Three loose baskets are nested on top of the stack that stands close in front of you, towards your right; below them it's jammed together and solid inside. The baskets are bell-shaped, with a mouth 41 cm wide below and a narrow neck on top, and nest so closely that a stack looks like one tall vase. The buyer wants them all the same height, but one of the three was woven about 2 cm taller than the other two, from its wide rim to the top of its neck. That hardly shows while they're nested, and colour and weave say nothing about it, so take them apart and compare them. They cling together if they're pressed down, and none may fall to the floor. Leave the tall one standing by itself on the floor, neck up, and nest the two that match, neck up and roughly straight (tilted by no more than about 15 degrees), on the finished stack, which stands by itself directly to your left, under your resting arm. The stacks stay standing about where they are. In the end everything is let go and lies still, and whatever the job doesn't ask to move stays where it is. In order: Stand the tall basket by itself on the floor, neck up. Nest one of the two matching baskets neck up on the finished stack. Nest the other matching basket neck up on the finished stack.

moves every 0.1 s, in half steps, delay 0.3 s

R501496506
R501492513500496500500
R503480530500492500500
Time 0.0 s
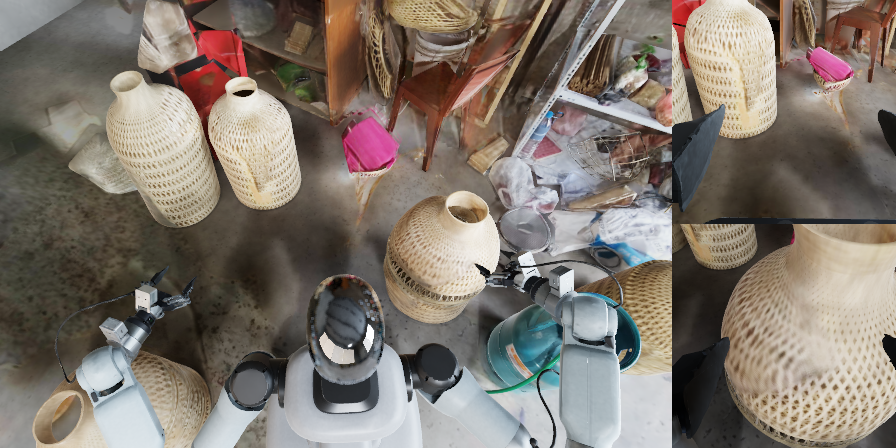C559 R608726356463556574590500545092e615701213 L384729347532526591594500467093e402745206

R508472543500490500500
R511464563500486500500
R514458576502482500500
R517456591502480500500e582532627
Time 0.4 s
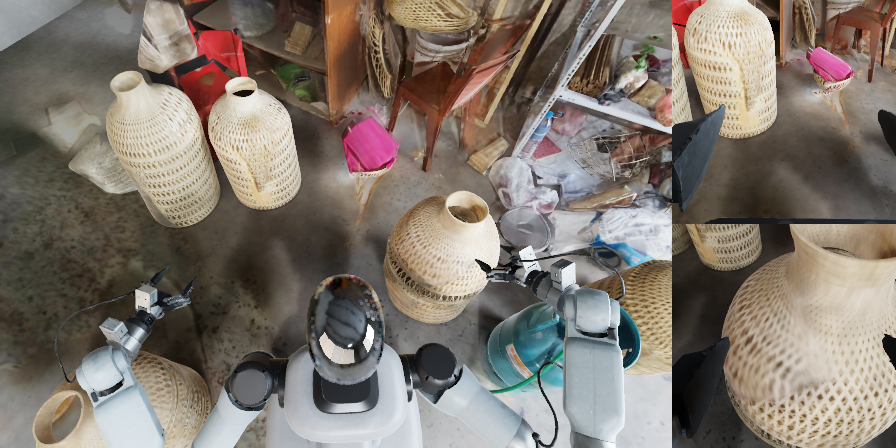C559 R608723360460556573588500548092e620700219 L384729347532526591594500467093e402745206

R519458599502480500500e579548647
R513456604503478503500
R518464603503478503500
R518474595501480504500
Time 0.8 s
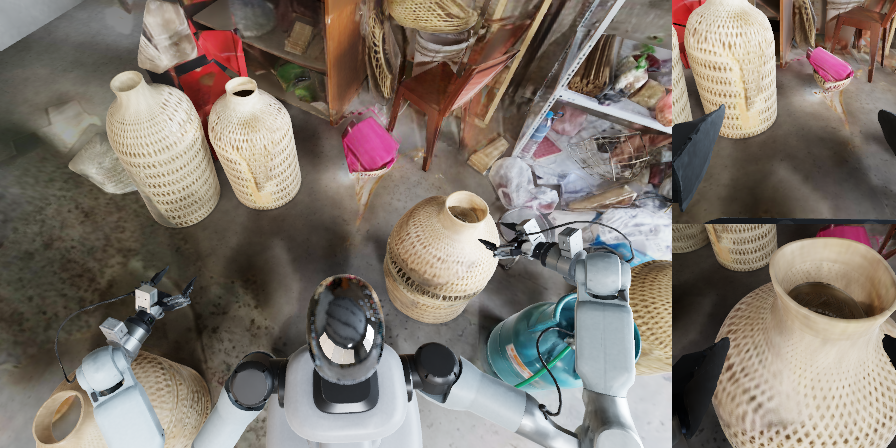C559 R610717375451557566580499560092e633702240 L384729347532526591594500467093e402745206

R516480584501482504500e514558652
R510478568505486505500
R509482556503490505500
R508492535501494502500
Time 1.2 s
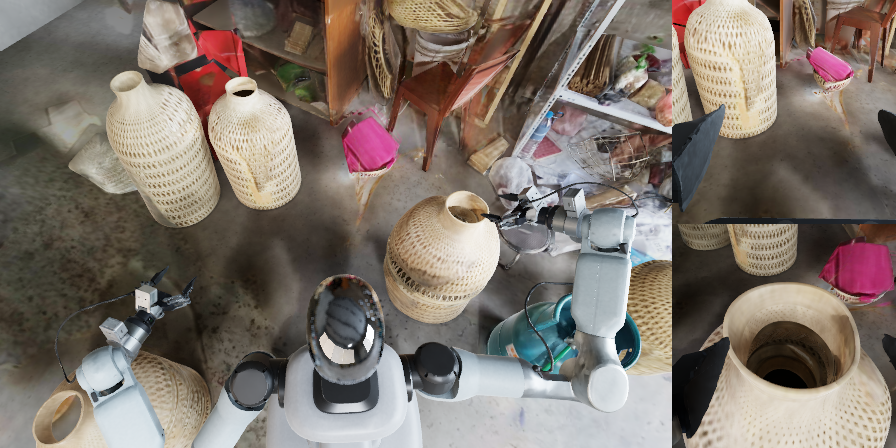C559 R613712394441557557569499572092e643711270 L384729347532526591594500467093e402745206

R504494524500496502500
R504496509
hold
hold
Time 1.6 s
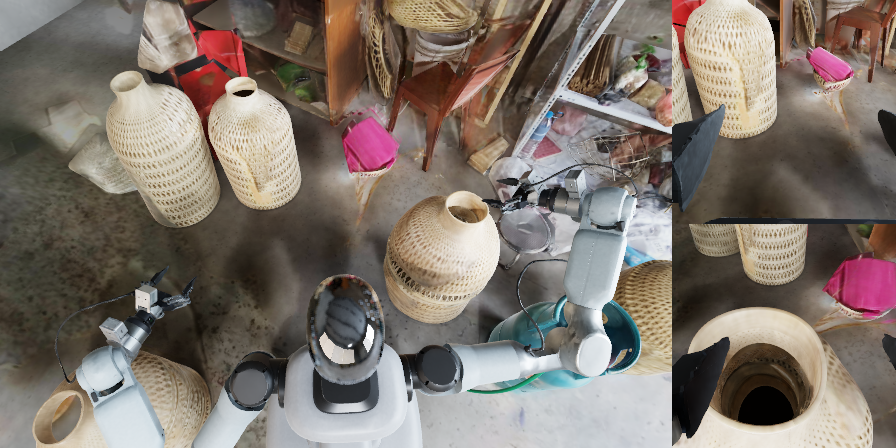C559 R614710404436554554564499576092e642714286 L384729347532526591594500467093e402745206

hold
hold
hold
hold
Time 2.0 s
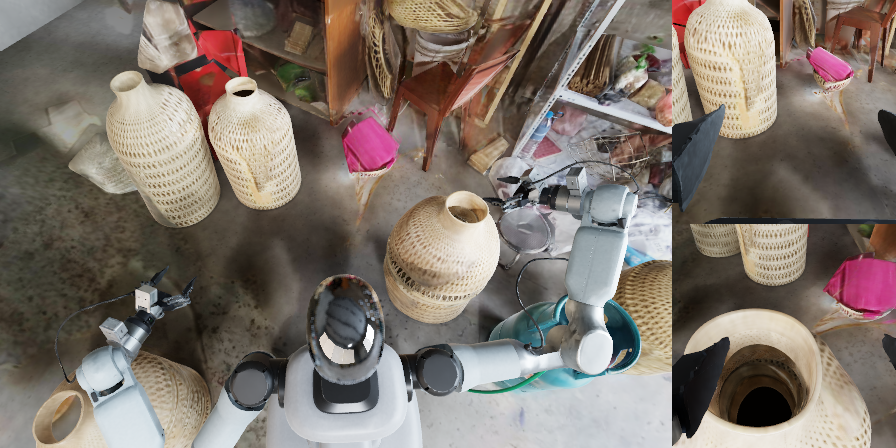C559 R614709404436554554564500577092e642712287 L384729347532526591594500467093e402745206

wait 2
R499506504500500498460
R497510505499500498460
R492524515497500495467
R490538522494502492485
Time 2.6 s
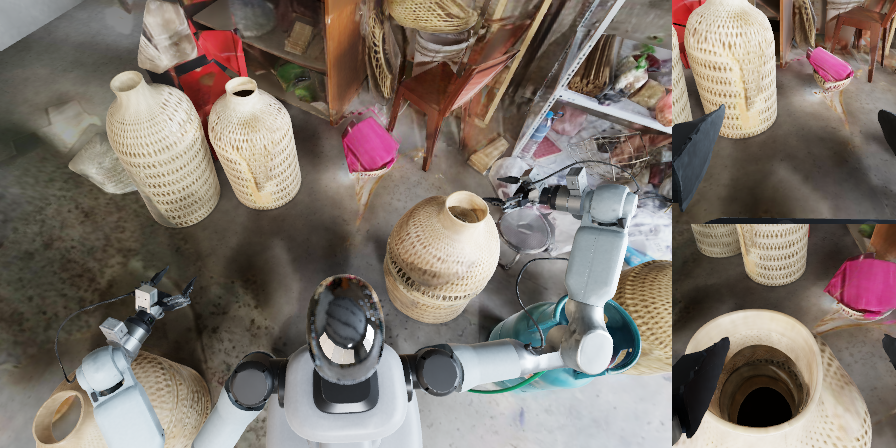C559 R614709404436554554564500577088e642712288 L384729347532526591594500467093e402745206

R487556530492502490495
R483562535490502489500
R485572529492502492500
R488574524494502492500
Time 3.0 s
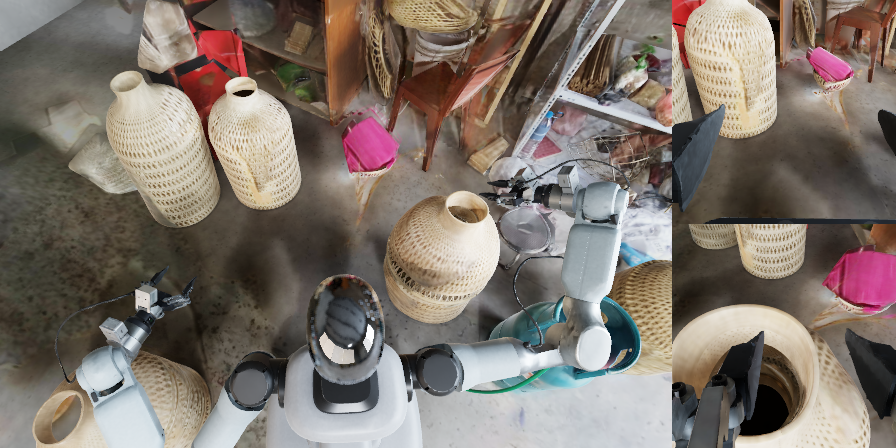C559 R613714408438558553564499576051e642712289 L384729347532526591594500467093e402745206

R495572511495502495500
R497562503e502496484
R502550499e502494482
R505540497
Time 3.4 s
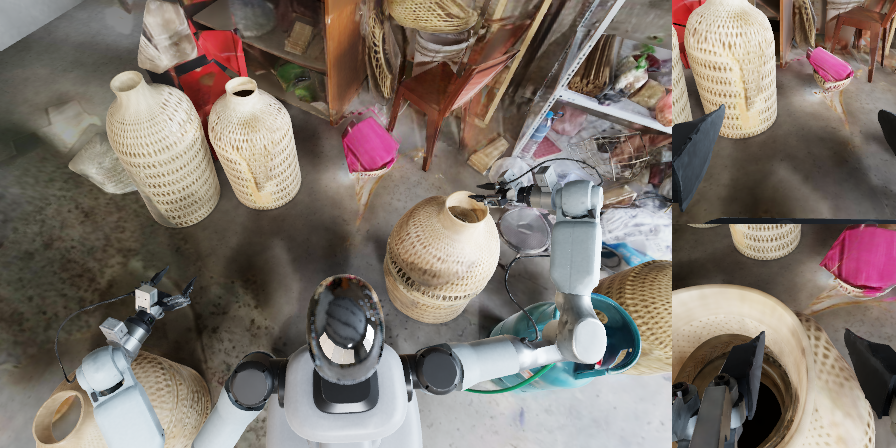C559 R610728414442563551565499576050e641713291 L384729347532526591594500467093e402745206

R500524498
R500518498
R500510500500500500460
R502506500500500500460
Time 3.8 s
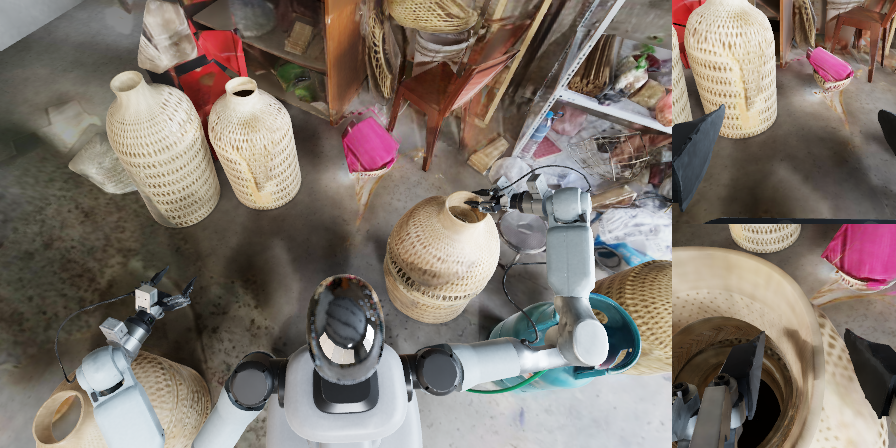C559 R610736414442564551566499575050e642712289 L384729347532526591594500467093e402745206

R504506499498500500460
R504506499499502498477
R506506501499502498485
R506506501499502498485
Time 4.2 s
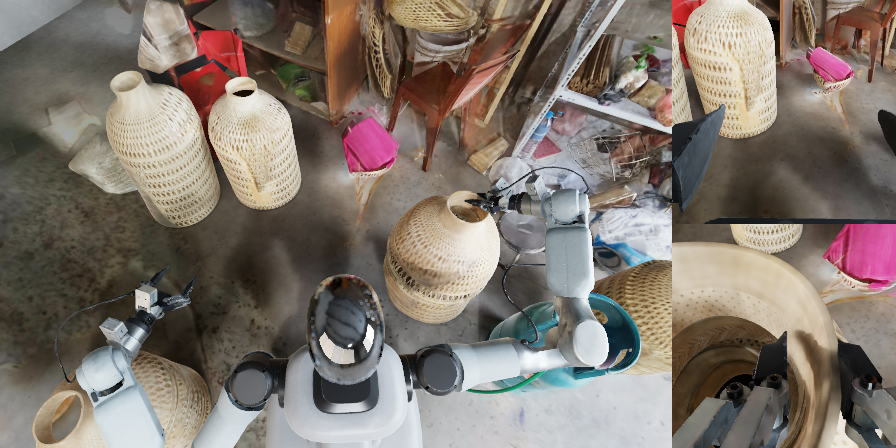C559 R609737414441563550565500576019e642712289 L384729347532526591594500467093e402745206

R506506501500502498485
R506506501
R506506501
R504506501
R504506501
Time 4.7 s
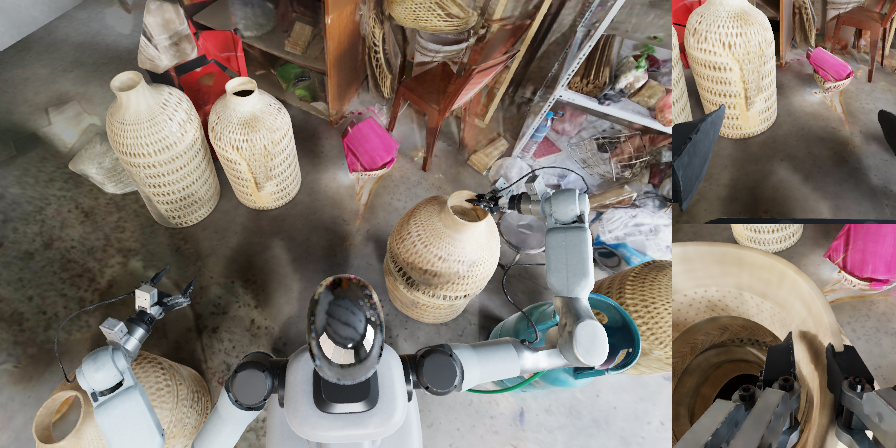C559 R609737414442564550565500576016e642712289 L384729347532526591594500467093e402745206

R504506501
R504506501
R504506501
R504506501
R506498501
R506492501
R504472501498506500490
R503452503500508500490
R497424503504506501490
R493412502503506503490
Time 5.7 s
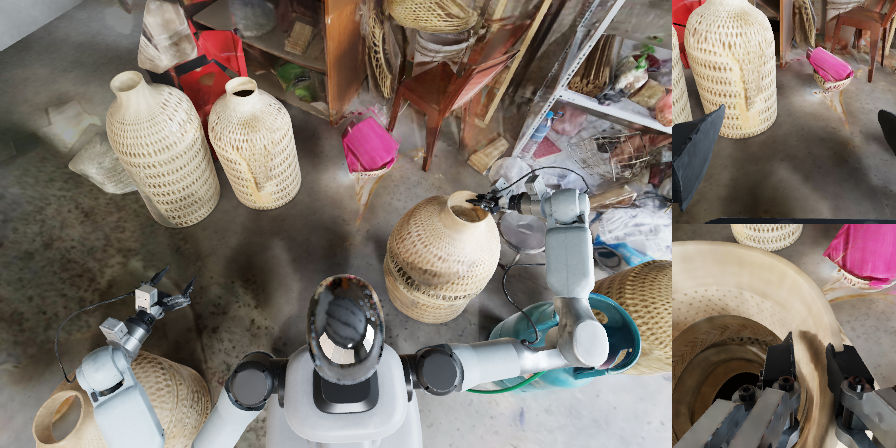C559 R610737413443565550566500575015e642712289 L384729347532526591594500467093e402745206

R491428502503504503490
R494448501
R494474499
R494484501
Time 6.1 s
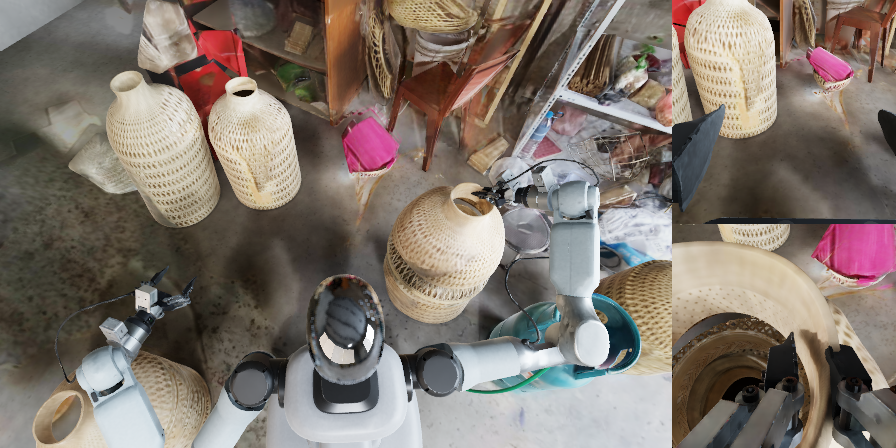C559 R611726414446565554571500571014e642711290 L384729347532526591594500467093e402745206

R494490499
R494490499
R494490499
R494490499
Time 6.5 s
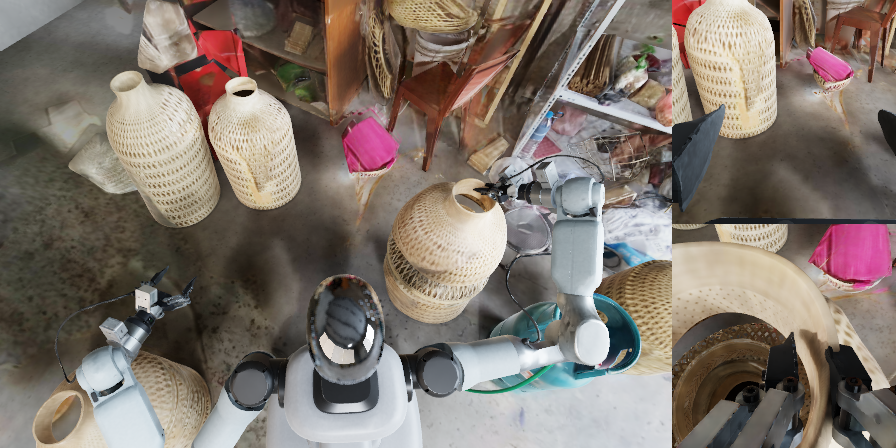C559 R611722414447565554571499571014e641711291 L384729347532526591594500467093e402745206

R494490499
R496494499
hold
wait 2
R500490500500502502490
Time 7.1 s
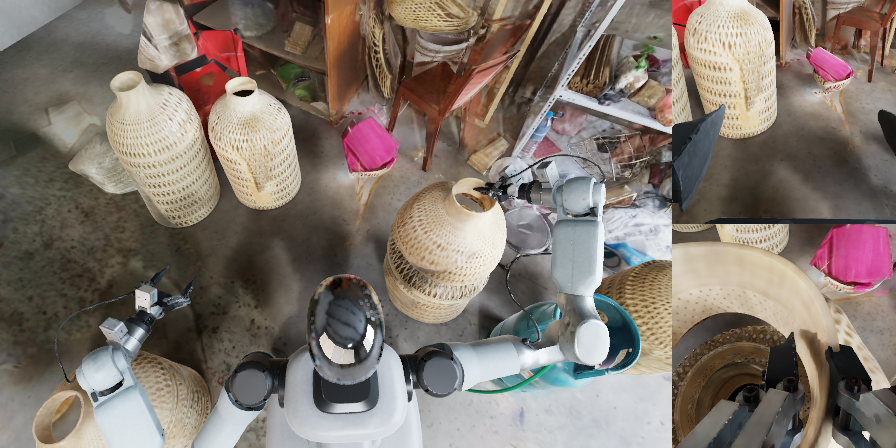C559 R610721414446564554571500571014e641710291 L384729347532526591594500467093e402745206

R500482500
R504462501500506500490
R504444501500508498490
R506412499502512499490e485388469
R511390497502514499490e472366464
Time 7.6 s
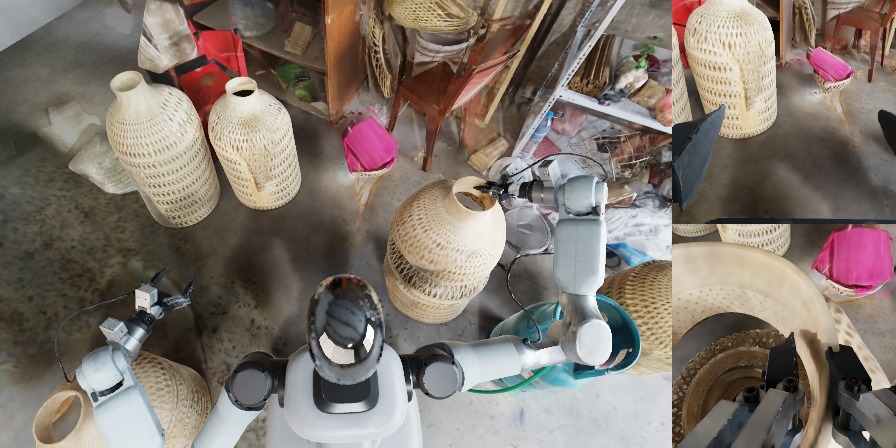C559 R609718414445563554571501571014e641706290 L384729347532526591594500467093e402745206

R518364494502518499490e456346462
R524352494503520497490e443346465
R507366498503518497490
R481386503500514498490
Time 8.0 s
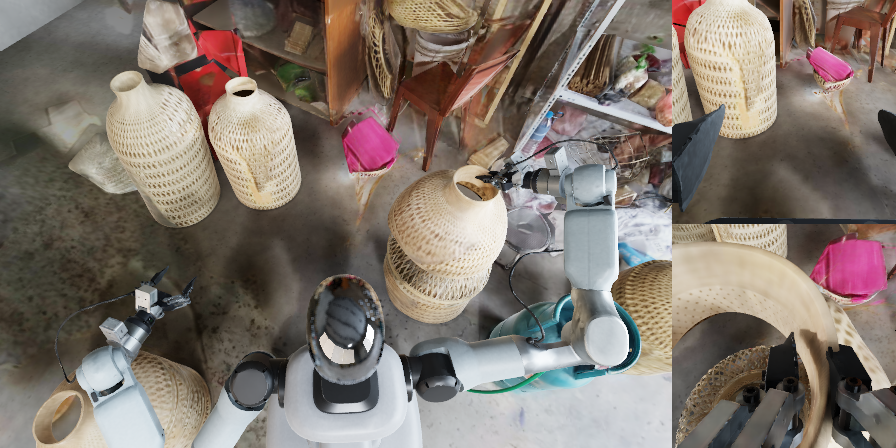C559 R607702414446562557574502567013e638689287 L384729347532526591594500467093e402745206

R437420503500504498490
R406444506501498496490
R381484506499492498490e447442499
R375506506499488498490
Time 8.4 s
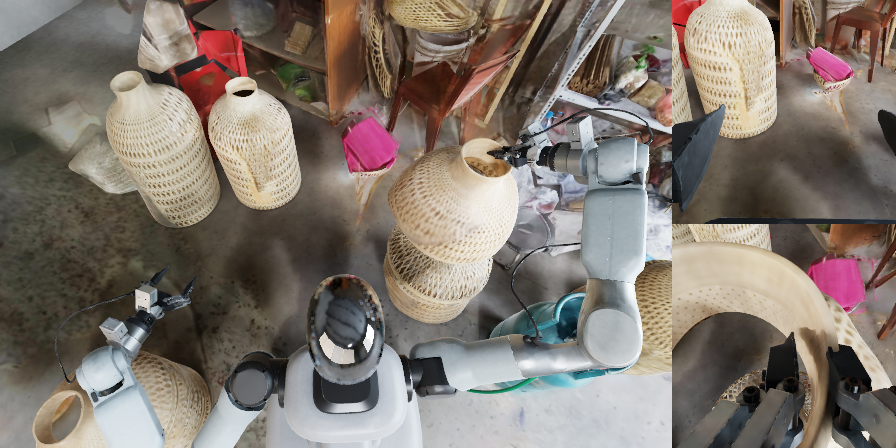C559 R603675414452560563580501560013e625662283 L384729347532526591594500467093e402745206

R373516506497486497490
R369514507499486498490
R365510506499486498490e453462517
R367512504499486498490e444458519
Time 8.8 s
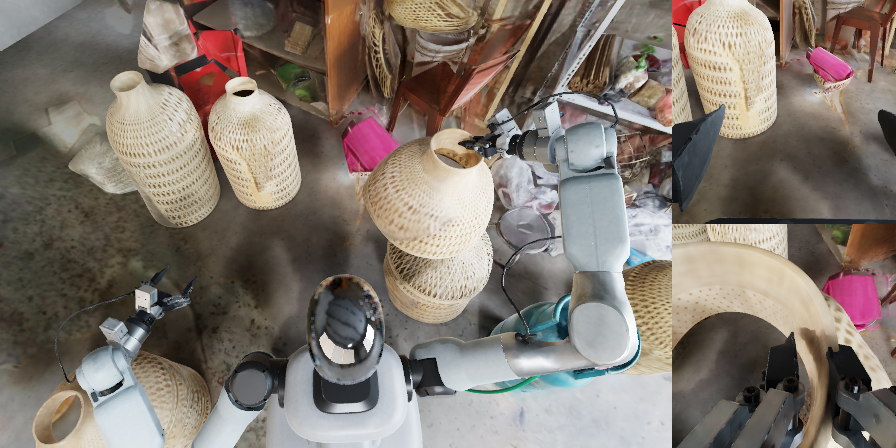C559 R579669415448560561576500565013e615651283 L384729347532526591594500467093e402745206

R372516508499486496490
R374516510499486498490
R370520509500486500490
R370526509500486500490e437468532
